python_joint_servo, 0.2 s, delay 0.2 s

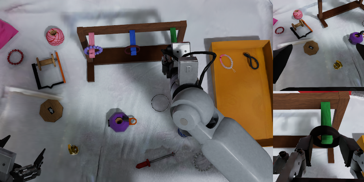R joints -32 69 -18 101 67 -39 56, 609 -40 241, 78 10 -62, 12 -99 -1, 39. L joints 120 -68 -70 -138 -26 27 28, 304 332 278, 80 -21 -57, -29 -96 -4, 98. Camera 146 40 1229, 32 2 -95, 7 -100 0
right.servo_j([-0.562, 1.196, -0.307, 1.756, 1.173, -0.683, 0.984])
right.gripper.move(0.039)
left.servo_j([2.098, -1.182, -1.230, -2.401, -0.454, 0.473, 0.495])
left.gripper.move(0.098)

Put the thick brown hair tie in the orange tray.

right.servo_j([-0.237, 1.150, -0.479, 1.662, 1.810, -0.720, 1.278])
right.gripper.move(0.036)
